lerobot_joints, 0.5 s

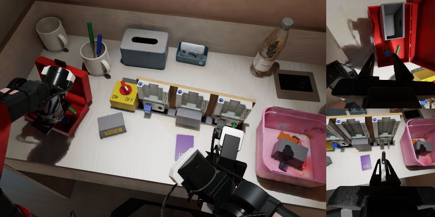R joints 58 102 -74 34 -44 52, 275 -100 141, 79 -8 -61, -11 -99 0, 9. L joints -6 107 -69 43 19 -71, 309 378 58, 22 37 -91, 94 -32 9, 43. Camera 46 -7 692, 49 10 -86, 21 -98 0
{"right_j1.pos": 57.7, "right_j2.pos": 101.9, "right_j3.pos": -73.6, "right_j4.pos": 34.4, "right_j5.pos": -43.8, "right_j6.pos": 52.4, "right_grip.pos": 9, "left_j1.pos": -5.8, "left_j2.pos": 107.4, "left_j3.pos": -68.9, "left_j4.pos": 42.7, "left_j5.pos": 19.2, "left_j6.pos": -71.2, "left_grip.pos": 43}

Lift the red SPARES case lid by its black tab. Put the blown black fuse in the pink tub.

{"right_j1.pos": 26.8, "right_j2.pos": 91.4, "right_j3.pos": -70.2, "right_j4.pos": 35.9, "right_j5.pos": -22.6, "right_j6.pos": 30.1, "right_grip.pos": 0, "left_j1.pos": -7.2, "left_j2.pos": 121.5, "left_j3.pos": -88.9, "left_j4.pos": 61.9, "left_j5.pos": 17.4, "left_j6.pos": -91.9, "left_grip.pos": 41}
